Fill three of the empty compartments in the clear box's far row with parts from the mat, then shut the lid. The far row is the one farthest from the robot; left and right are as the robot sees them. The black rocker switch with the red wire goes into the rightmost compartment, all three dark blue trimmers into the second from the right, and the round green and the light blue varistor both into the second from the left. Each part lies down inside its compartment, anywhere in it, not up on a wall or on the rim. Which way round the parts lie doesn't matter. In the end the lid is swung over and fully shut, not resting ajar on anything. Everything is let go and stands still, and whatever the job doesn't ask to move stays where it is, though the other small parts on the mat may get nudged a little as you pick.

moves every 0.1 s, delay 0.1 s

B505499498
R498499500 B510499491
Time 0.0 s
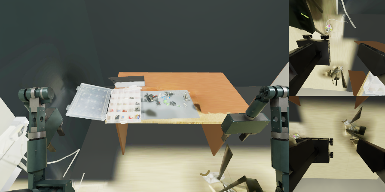C541 R608652340501600499600499504080e618635278 L397655335500600495498505600080e420635277 E500541

R498498500 B515498485
B518497484
B519496481
B519496480
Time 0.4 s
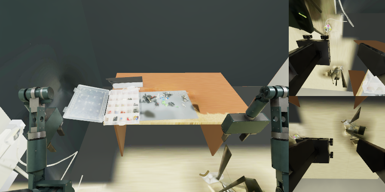C542 R607651338501600499600499502080e616634275 L397654336500600495499505600080e418635277 E500541

B518496480
B518497480
B518497480
B518497480
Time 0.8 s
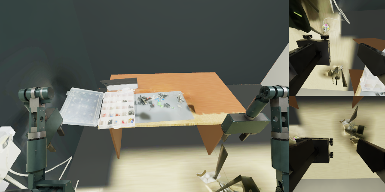C542 R605652339501600499600499501080e614635276 L394655339500600495500505600080e415635280 E500541

B519496480
B519496480
B519496480
B519497480
